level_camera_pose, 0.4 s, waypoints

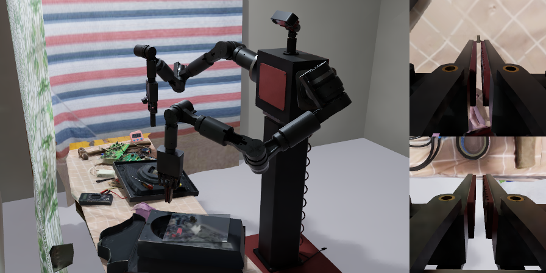R -263 714 2154, -1 100 0, -32 0 95, 6. L -140 817 1540, -7 98 17, 92 13 -37, 4. Camera 867, 0 34 94, 100 0 0
R434678788499600500468500595006 L465704635493598517592513463004

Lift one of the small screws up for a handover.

R434678788499600500468500595008 L460681664498587550599508488000
